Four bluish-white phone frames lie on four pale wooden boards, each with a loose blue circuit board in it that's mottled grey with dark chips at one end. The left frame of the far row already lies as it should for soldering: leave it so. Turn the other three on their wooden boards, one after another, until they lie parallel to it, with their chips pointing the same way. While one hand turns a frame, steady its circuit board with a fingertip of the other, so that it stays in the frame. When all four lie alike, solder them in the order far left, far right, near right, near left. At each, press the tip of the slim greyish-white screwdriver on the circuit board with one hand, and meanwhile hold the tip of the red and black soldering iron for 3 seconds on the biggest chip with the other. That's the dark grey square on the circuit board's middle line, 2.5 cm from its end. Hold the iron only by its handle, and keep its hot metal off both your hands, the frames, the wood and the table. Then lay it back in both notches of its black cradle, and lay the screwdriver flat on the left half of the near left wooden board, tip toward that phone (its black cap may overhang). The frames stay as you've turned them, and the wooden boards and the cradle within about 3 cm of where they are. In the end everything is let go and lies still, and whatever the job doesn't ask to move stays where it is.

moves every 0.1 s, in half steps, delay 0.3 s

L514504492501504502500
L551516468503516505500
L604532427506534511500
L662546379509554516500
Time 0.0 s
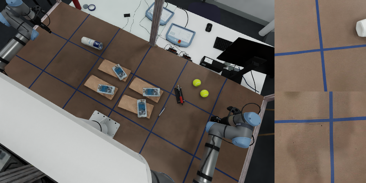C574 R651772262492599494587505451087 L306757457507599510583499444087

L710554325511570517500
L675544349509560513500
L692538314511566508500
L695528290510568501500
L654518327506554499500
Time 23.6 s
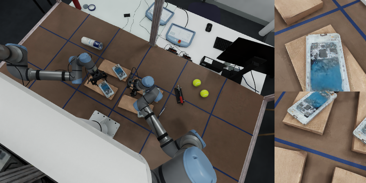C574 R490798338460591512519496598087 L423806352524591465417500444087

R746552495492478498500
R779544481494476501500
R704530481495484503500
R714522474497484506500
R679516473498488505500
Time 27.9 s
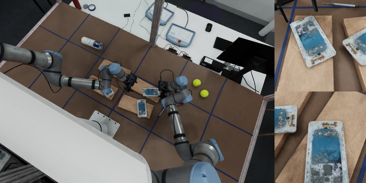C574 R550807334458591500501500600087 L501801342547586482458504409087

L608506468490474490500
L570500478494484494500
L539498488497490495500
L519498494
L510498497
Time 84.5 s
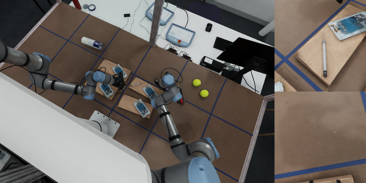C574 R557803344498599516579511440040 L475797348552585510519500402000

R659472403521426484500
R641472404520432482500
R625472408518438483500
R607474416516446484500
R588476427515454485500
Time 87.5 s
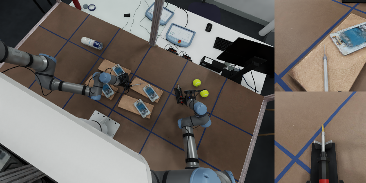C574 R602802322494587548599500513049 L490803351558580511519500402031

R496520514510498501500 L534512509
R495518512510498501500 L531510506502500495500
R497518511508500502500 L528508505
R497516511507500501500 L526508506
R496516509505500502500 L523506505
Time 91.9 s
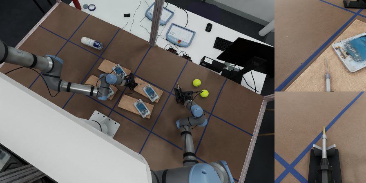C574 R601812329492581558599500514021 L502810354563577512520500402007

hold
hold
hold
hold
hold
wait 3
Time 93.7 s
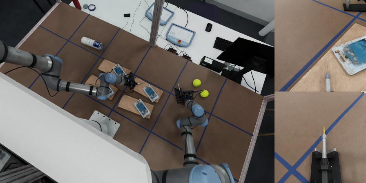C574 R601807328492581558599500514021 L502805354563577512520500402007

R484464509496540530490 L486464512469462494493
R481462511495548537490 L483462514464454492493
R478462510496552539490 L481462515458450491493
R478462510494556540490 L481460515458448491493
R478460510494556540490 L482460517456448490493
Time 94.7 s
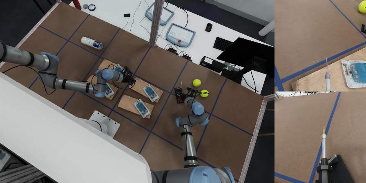C574 R596796330492581558594526477021 L498794357563577513551471419007

R479460512495558541490 L479460516457448492493
R479460512494558540490 L480460518456448490493
R478460510494556540490 L482460517456446490493
R478460510494556540490 L482462517456446490493
R476460511494556540490 L481462515456446490493
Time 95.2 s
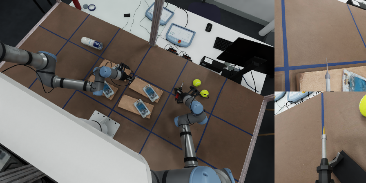C574 R592790332492581558575543450021 L494788360563577513569453445007

R476460511495556541490 L479462516456446490493
R476460511495558541490 L479460516456446490493
R476460511495558541490 L479460516456448490493
R478460510494558540490 L479460516456448490493
R478460510494556540490 L479460516454448491493
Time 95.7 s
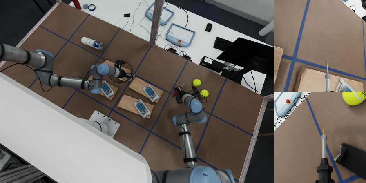C574 R588785333492581558547554431021 L491783362563577513577440478007

R484470509496544530490 L486470512467460493493
R489478506498530522490 L491478509477472496493
R496486505498518513490 L496486505487484498493
R499492503499508507490 L499492503493492499493
R501494502 L500496500
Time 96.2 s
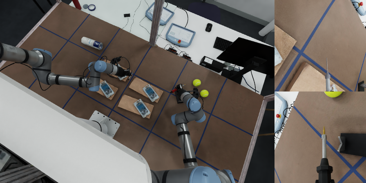C574 R585779334492581558515559420021 L488777365563577513576436512007

R501496502
R501496502
hold
hold
hold
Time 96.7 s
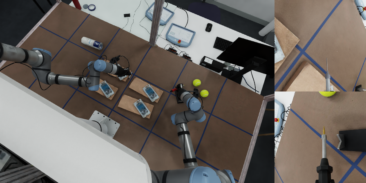C574 R584778335491581558508558419021 L488776365563577513575436519007

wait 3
L501500502499500498493
L497502506496494497493
L491506512488488495493
L485512522480480493493
L474518532472472490493
L467520539464466488493
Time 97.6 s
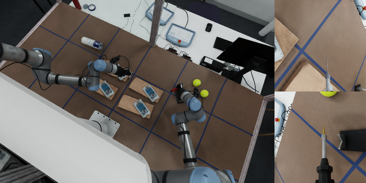C574 R584778335491581558508559419021 L488776365563576512574436519007

L460524547457460487493
L453524551451454486493
L447526557444450485493
L440526560440446483493
L433526564436444483493
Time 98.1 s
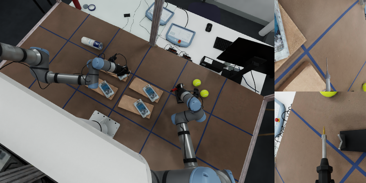C574 R585778335491581558508559419021 L485778369566574510566436539007

L426524565433444482493
L421522564431444483493
L418520563431444486493
L416518560431446487493
L417518557434450488493
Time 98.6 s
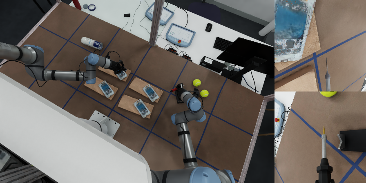C574 R585778335491581558508559419021 L476781378570571506545449573007

L419516551437454489493
L421514548442458491493
L427510542448462492493
L435508536456468495493
L447508529463474495493
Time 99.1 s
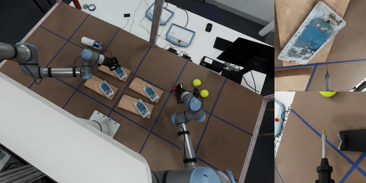C574 R585778335491581558508559419021 L465783387575567502519476595007

L461506521473482497493
L474506514483488498493
L482504510491492500493
L489504506496496500493
L493504504
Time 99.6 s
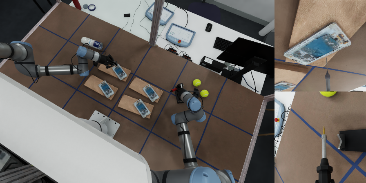C574 R585778335491581558508559419021 L456784391577564499504497600007

L495502503
L496502502
L496504502
L496504502
L498502501
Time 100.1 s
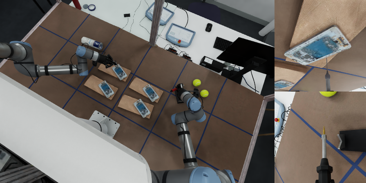C574 R585778335491581558508559419021 L455784392577564499502500600007

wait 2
R496500505
R482502517500504504490
R457504535501510511490
R428508556502516520490
R398512576501522527490
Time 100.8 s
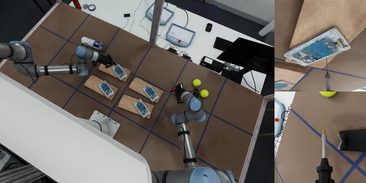C574 R585778335491581558508559419021 L454785393577564499501500600007

R367514594501528536490
R334514609502532545490
R305512618501536552490
R277510625500540557490
R320506596500532546490
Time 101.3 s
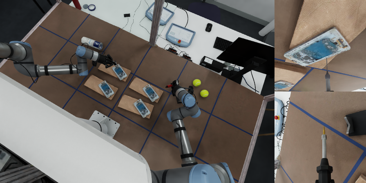C574 R573779344488579560495560420021 L454785393577564499501500600007

R304502596497532549490
R287498594496534555490
R257492597493538563490
R301492575494530551490
R284486573493532554490
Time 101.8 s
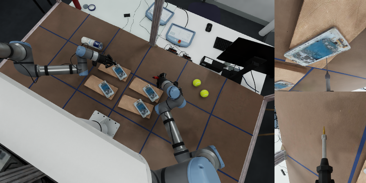C574 R544780360479575563465554424021 L454785392577564499501500600007

R274480567491532558490
R255472564489534563490
R305476548491528550490
R304472542489528551490
R310470536488526550490
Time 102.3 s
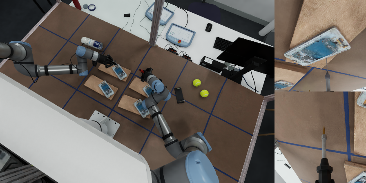C574 R511778373469569565439538431021 L454784392577564499501500600007

R310466531488524548490
R320466526488522545490
R347468520490520540490
R384476513491514530490
R424484507493510520490
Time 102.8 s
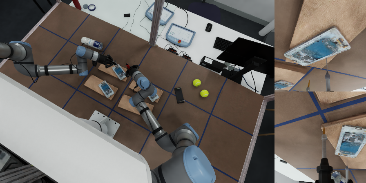C574 R484774379461564567423517438021 L454784392577564499501500600007

R455492504495506512490
R476496502498504505490
R489500501
R494502501
R496502500
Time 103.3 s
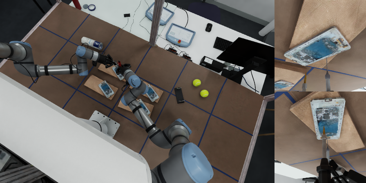C574 R465770381456559567417501445021 L454784392577564499501500600007

hold
hold
hold
hold
hold
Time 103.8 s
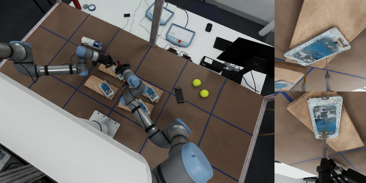C574 R464770381456559568416500445021 L454784392577564499501500600007

R500508500 L499506498
R500516500 L499512498
R500522500 L499516498
R498526501 L499518498
R497526499 L500518496
R497524499 L500518496
R497522499 L500516496
R497520499 L503516496
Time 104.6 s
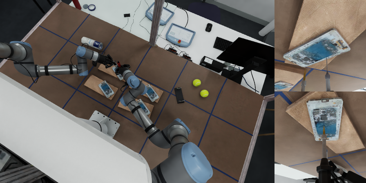C574 R463772381456559568416500446021 L454786393577564499501500600007

R498518501 L503514496
R498516501 L503512496
R498514501 L501512497
R499512498 L500512496
R501510497 L498512496
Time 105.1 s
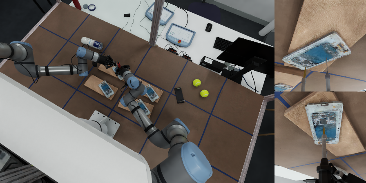C574 R463776381456559568416500446021 L454788393577564499501500600007

R501508497 L497510495
R501506497 L495510496
R503506496 L495510496
R504506498 L495510496
R505508497 L494510497
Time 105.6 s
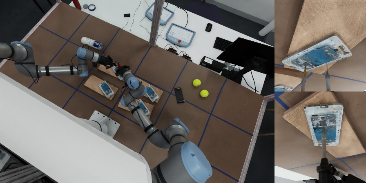C574 R463778381456559568416500446021 L454789393577564499501500600007

R505508497 L495510498
R504508495 L495510498
R504508495 L496510497
R504510495 L496508497
R504510495 L498508496
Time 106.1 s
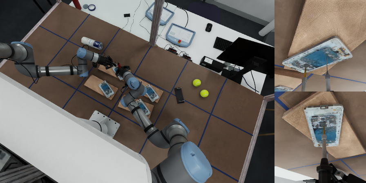C574 R463778381456559568416500446021 L454790392577564499501500600007

R504510495 L498506496
R505508497 L498506496
R505506497 L498506496
R504506498 L498506496
R504506498 L496506497
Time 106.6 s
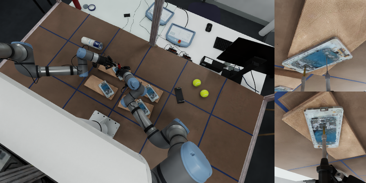C574 R463779381456559568416500446021 L453790392577563499501500600007

R504506498 L496506497
R504506498 L496506497
R504506498 L496506497
R504506498 L496506497
R504506498 L496506497
R504506498 L496506497
R504506498 L498506496
R504506498 L497506499
R504506498 L497506499
R504506498 L497506499
R504506498 L499506498
R504506498 L498506496
R504506498 L498506496
R504504498 L499504498
R504506498 L499504498
R504506498 L499504498
R504506498 L497504499
R504504498 L498504496
R504504498 L496504497
R504504498 L498504496
R504506498 L496504497
R504506498 L497506499
R504506498 L497506499
R504506498 L499506498
R504504498 L499506498
R504504498 L499506498
R504504498 L499504498
R504504498 L496504497
R504504498 L496504497
R504504498 L496504497
R504504498 L496504497
R504504498 L497504499
R504504498 L499506498
R504504498 L499506498
R504504498 L499506498
R504504498 L499506498
R504504498 L497506499
R504504498 L497504499
R500498500 L499504498
R499492503 L499502498
R499486503 L502496499
R499482503 L505492497
R499470503 L504480498
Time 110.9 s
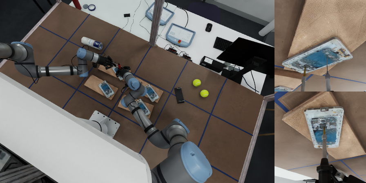C574 R463779380456559568416500445021 L453791392577563499501500600007

R499460503 L504470498
R502452504 L504458500
R502450504 L501452502
R504458503 L501460502
R504458503 L501458502
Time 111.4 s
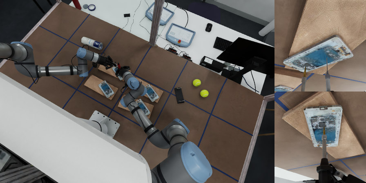C574 R463777380456560567416500445021 L454789392577564499501500600007

R504456503 L500458500
R504454503 L500454500
R502450504 L498450501
R502458504 L498460501
R502468504 L499470503
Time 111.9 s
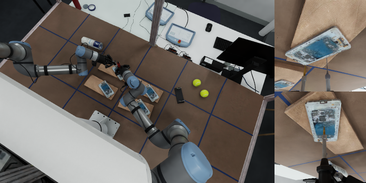C574 R463772380456560567416500445021 L454783392577564499502500600007

R504478503 L499482503
R504484503 L501488502
R504488503 L500494500
R503490501 L500496500
R501494502
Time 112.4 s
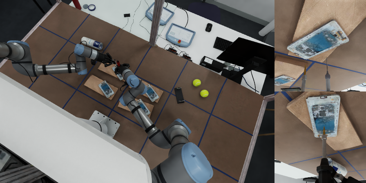C574 R463767380456560567416500445021 L454778392577564499502500600007

hold
hold
hold
hold
R518508492
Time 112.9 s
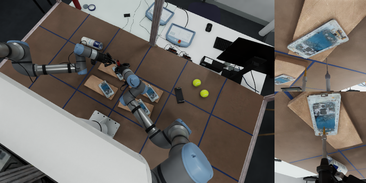C574 R463766381456559568416500445021 L454777392577564499501500600007

R570524470501498502490
R644542434
R722554389
R696544399
R739542362
R680526392
R716520354
R665512384
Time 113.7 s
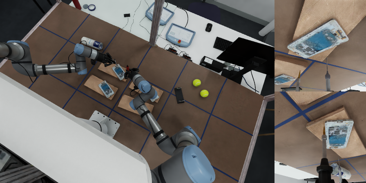C574 R485772371455559568417500445021 L454777392577564499501500600007

R695504348
R704494327
R661492357
R651484355
R614484383
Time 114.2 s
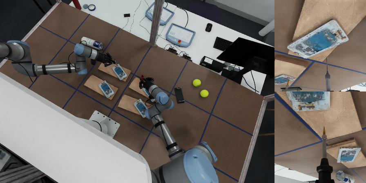C574 R514775352455559568417500445021 L454777392577564499501500600007

R577486416
R548490446
R525494470
R511498487
R505498493
